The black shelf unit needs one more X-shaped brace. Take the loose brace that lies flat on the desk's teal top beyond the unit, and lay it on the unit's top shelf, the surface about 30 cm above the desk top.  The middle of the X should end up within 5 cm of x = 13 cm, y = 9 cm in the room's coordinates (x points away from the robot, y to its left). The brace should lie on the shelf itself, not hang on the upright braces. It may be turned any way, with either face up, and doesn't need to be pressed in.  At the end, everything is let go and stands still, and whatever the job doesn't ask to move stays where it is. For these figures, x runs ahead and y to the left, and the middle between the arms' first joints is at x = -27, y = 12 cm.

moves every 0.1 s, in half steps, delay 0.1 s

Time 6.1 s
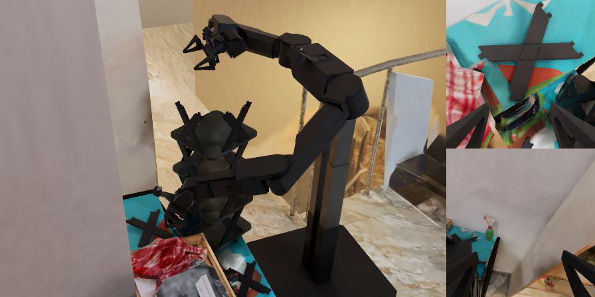C534 R466701692412532466457471585099e495695777 L448815595453588509517500598071e539738574

L470546506501486503500
L477544500501488503500
L485528488501490503500
L490526486502494501500
L489522490
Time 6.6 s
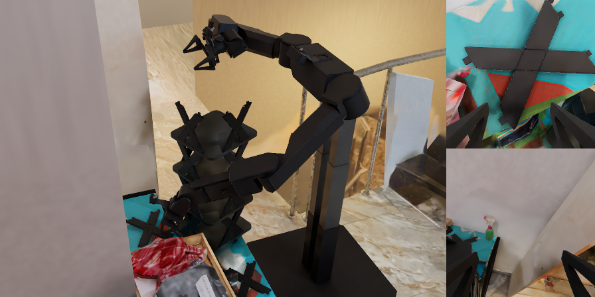C534 R466701692412532466457471585099e495695777 L444825597450587506511500599071e533743584

L488520491
L492518497
L495514492
L495514490
L496510492
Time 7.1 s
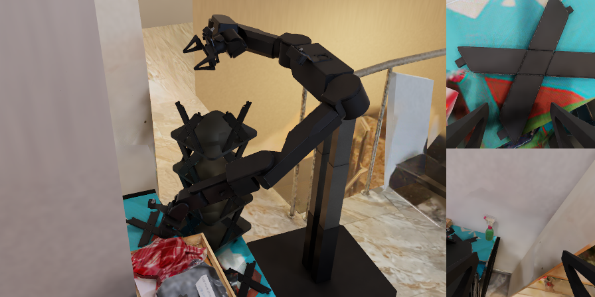C534 R466701692412532466457471585099e495695777 L442829597450586506510499599071e531745590

L498510495
L497510497
L497508497
L499506497
hold
